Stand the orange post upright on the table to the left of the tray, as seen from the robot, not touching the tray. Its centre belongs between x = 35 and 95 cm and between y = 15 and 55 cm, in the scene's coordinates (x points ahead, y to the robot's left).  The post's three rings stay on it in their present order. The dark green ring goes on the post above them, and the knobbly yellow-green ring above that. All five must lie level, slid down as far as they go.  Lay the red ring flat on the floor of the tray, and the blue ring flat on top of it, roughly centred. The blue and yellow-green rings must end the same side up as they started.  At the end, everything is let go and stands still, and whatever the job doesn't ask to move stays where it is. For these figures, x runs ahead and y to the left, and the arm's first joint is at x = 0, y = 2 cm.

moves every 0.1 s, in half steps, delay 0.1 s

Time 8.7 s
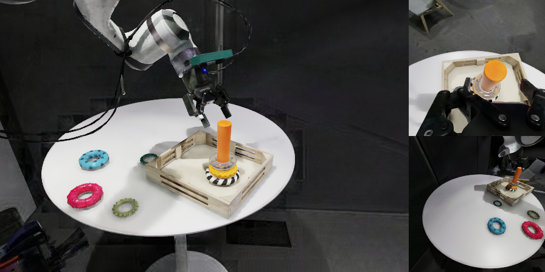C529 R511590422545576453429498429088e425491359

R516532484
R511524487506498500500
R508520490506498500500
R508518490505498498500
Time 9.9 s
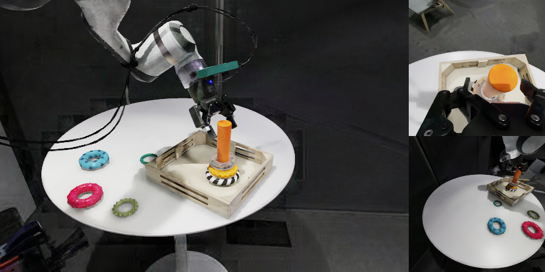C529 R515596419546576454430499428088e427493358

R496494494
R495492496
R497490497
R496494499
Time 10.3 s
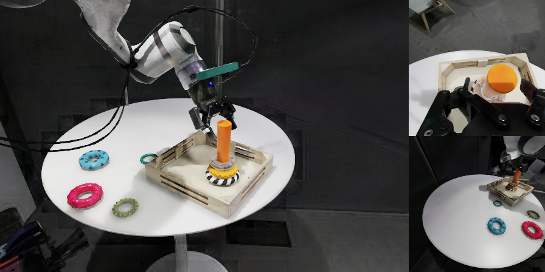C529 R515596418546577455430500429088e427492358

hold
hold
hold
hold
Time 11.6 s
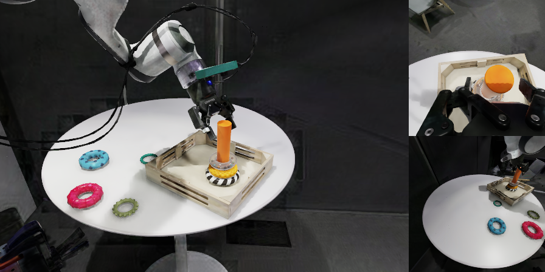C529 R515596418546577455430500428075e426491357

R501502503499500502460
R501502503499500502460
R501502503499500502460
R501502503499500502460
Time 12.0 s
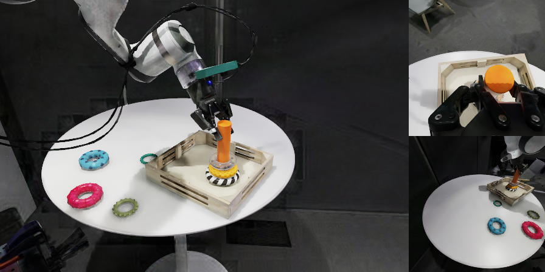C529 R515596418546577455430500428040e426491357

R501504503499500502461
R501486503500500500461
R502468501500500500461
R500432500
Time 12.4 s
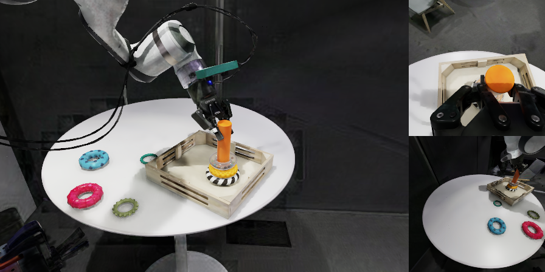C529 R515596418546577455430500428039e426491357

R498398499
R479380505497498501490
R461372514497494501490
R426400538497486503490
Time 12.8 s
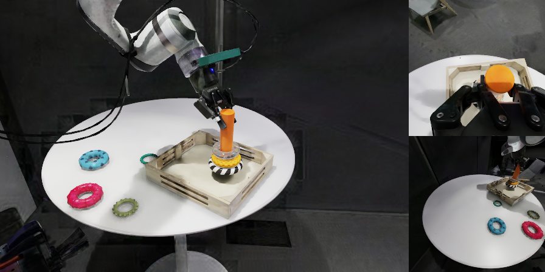C529 R516583421547577457432501427039e424489357

R399432558497480503490
R378462572495474502490
R368482575496472501490
R369488573494470500490
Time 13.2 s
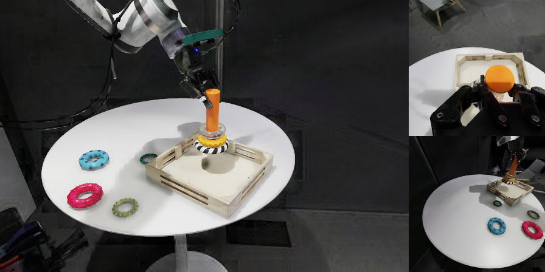C529 R502577435551578464441501419039e419485358

R376486571494470498490
R384480572495468496490
R390478574496468494490
R391478576496466494490
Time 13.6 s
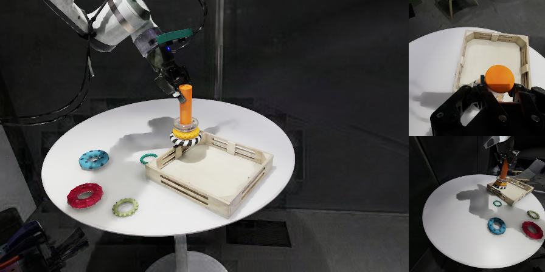C529 R482578450554579471453500412039e412485361

R392480579496466492490
R393484583496466492490
R395486588498466493490
R398490594498466495490
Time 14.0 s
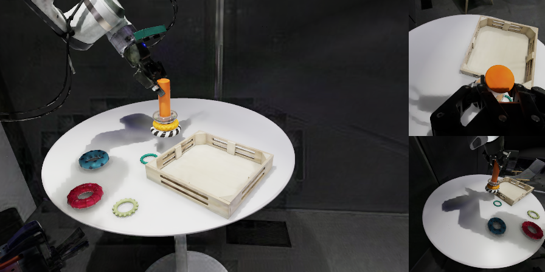C529 R466578461559578479467500406039e407485364

R400492599499466496490
R406502599499468496490
R411510598499470496490
R434536581499476496490
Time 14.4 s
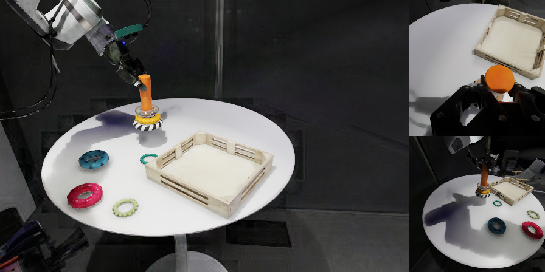C529 R447579476561578490484500401039e401489369

R454558565499480496490
R481572542499488496490
R499576527502492494490
R509558518502496494490
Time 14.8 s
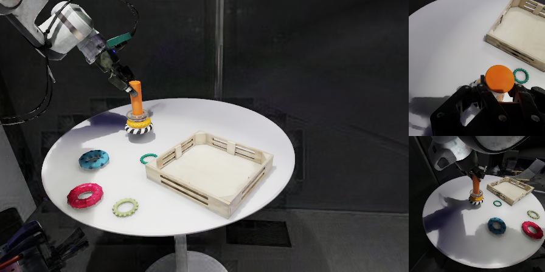C529 R439588482562578493491498400039e399495374

R512538515505498493490
R510518514505498493490
R508506513506500494490
R506500513506500494490
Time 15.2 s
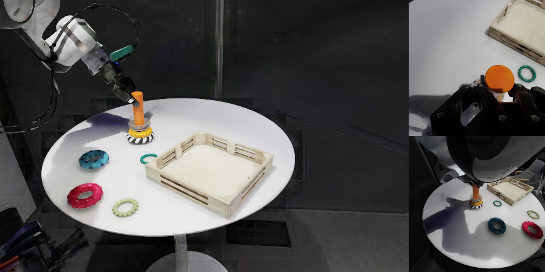C529 R440597483562578493492497400039e400500377

R505506510505500493490
R504506508505500493490
R504506508505500493490
R504506506504500495490
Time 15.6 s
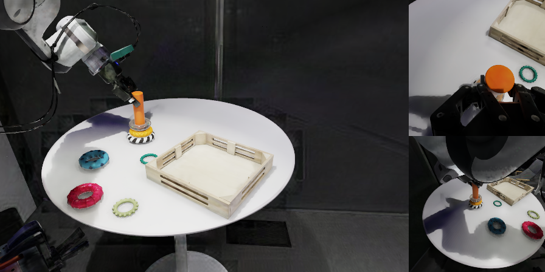C529 R440597484562578493492498400039e400500377

R504506506504500495490
R504506506504500495490
R504506506504500495490
R504504506
R503504503
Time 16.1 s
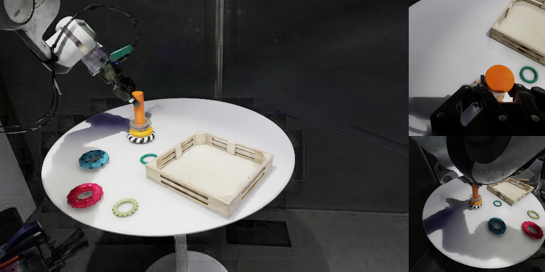C529 R440597484563577494492498400039e400501377

R501504503
R502504501
R500504500
R500504500
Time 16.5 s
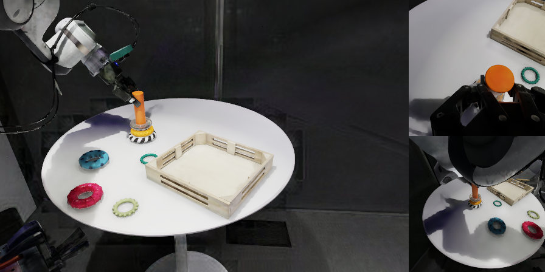C529 R441597484564576495492499400039e399501377

R500504500
R500504500
R500504500
R498504499
R498504499
R498504499500500500540
R498504499500500500540
R498504499500500500540
R501496496500500500540
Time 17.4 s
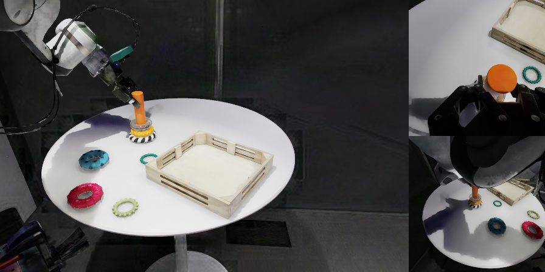C529 R440599485564577495493500400052e399501377

R503482499500500500531
R503476499501500498522
R490462499501500498513
R478454497
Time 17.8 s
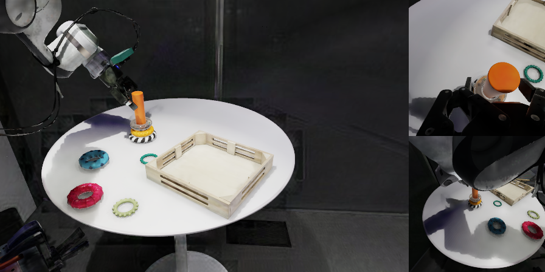C529 R441599485564577495492500400086e399502378

R457436496
R437424493
R429422467494504500500
R426424445493506502500
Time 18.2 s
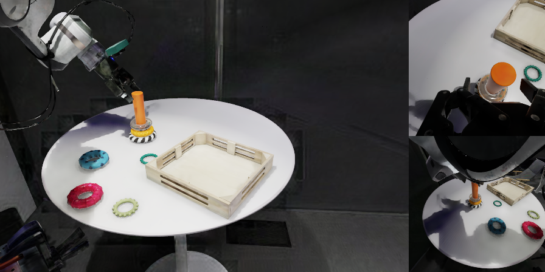C529 R436591488565576498494503400088e397498376

R441452395492512504500
R458478352492518504500
R485520330493520502500
R506554320493520502500
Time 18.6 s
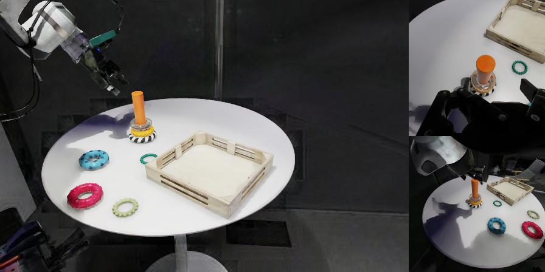C529 R429585479565576495490502401088e395491372

R528596340497518503500
R545628363498516506500
R558642387499512504500
R564644406499510502500
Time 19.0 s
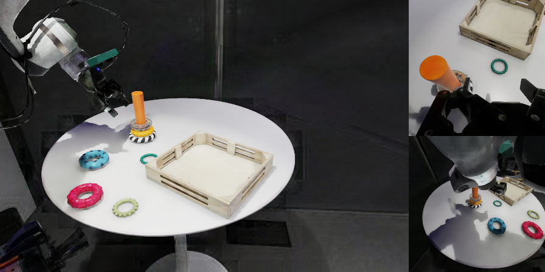C529 R435601457563576486479500402088e398485367

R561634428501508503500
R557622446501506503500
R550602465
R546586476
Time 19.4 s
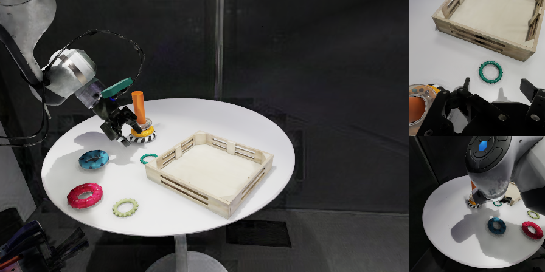C529 R445620446562577484475499403088e403489369

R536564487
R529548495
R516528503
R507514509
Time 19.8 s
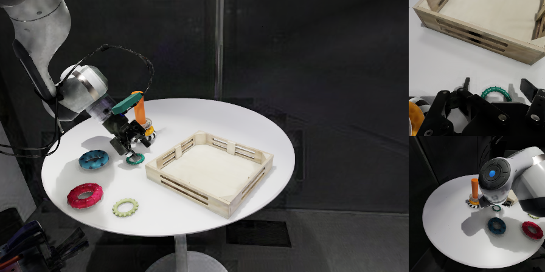C529 R450628443562577483475499403088e406493370

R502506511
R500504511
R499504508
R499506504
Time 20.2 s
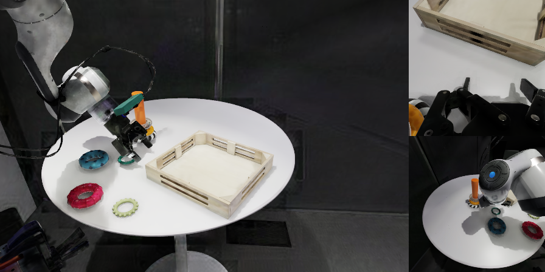C529 R451629444562577484475500403088e407494371

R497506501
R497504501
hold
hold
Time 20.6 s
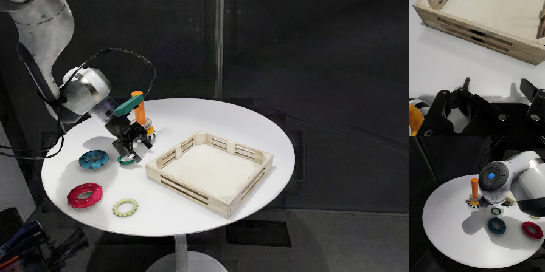C529 R451630444562577484475500403088e407495371

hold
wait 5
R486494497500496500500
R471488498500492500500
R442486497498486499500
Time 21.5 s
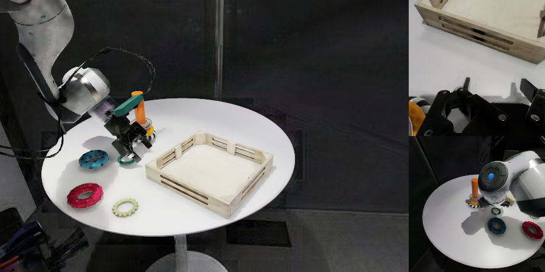C529 R450630446562577485477500403088e406495371

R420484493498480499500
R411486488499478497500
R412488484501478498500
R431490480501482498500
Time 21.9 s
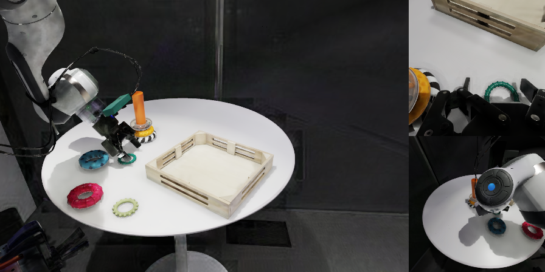C529 R437630447563577491487500401088e403494372

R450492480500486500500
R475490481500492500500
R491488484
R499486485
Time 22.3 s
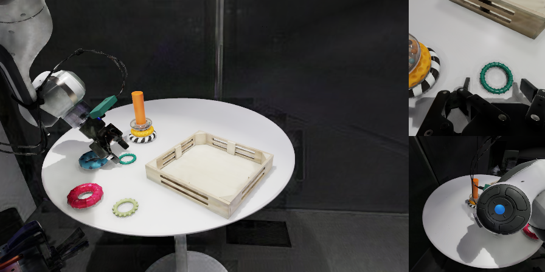C529 R431631446564577494492499400088e400492372

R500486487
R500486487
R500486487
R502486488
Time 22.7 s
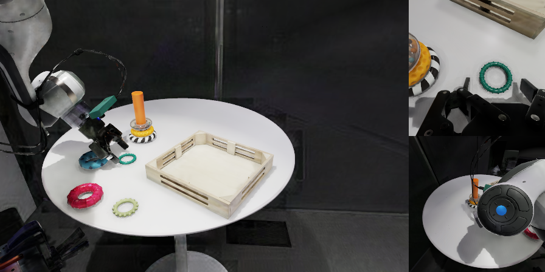C529 R431631446564577494492499400088e400492372

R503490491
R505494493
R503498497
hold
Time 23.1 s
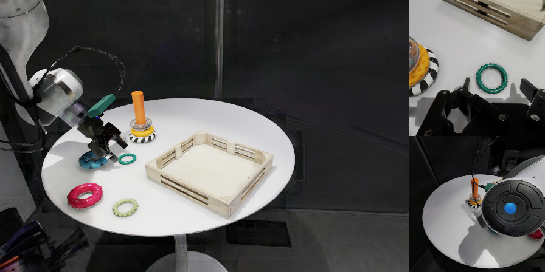C529 R431629444564577495493500400088e400490370

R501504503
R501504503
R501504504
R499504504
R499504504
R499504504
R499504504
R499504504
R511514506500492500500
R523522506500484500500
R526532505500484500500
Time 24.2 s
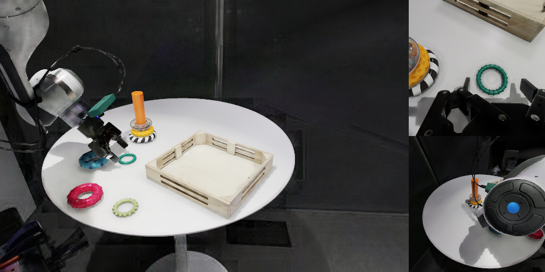C529 R432629445564577497495500400088e400490370

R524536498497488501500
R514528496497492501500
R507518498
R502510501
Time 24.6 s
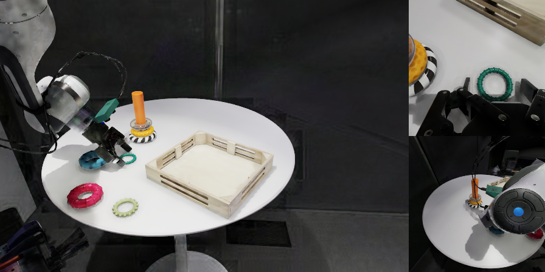C529 R435634445564576501501500400088e401491371

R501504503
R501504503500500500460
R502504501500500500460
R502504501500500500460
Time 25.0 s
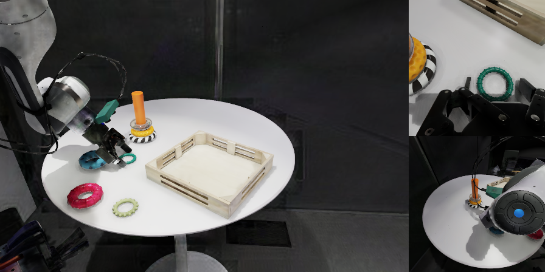C529 R435634445564576501502500400080e401492371

R501508496499502502460
R498508493499502502460
R498508493499502502460
R498492493499502502460
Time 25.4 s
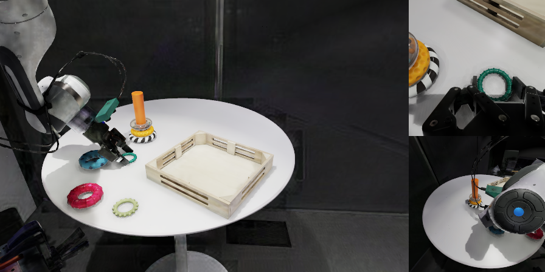C529 R435633446565576502502500400065e401491371

R498476493
R498438493
R498402495
R497356503
R497326508
